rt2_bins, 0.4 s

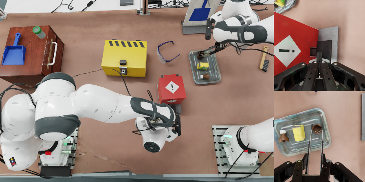R 538 -454 150, -3 -14 -99, 98 -21 0, 42. L 169 -152 49, 61 -38 -70, -78 -11 -62, 0. Camera -39 5 1038, 32 4 -95, -1 -100 -5

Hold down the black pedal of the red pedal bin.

0 128 128 128 128 128 128 251 128 128 125 128 128 128 254
